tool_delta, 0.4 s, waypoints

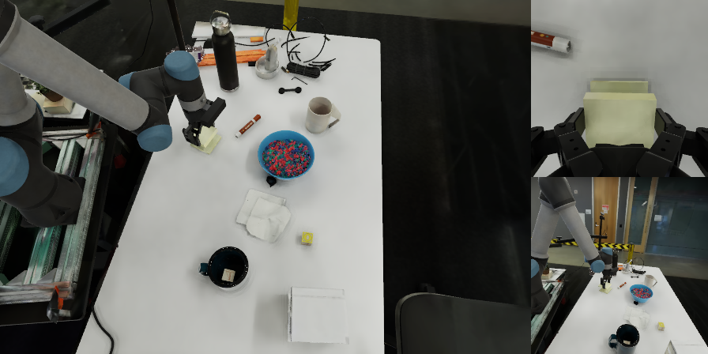R -199 827 579, 2 100 -2, -48 0 -88, 73. Camera 878, 0 89 45, 100 0 0

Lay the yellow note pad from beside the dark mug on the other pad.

R508499522500500501512
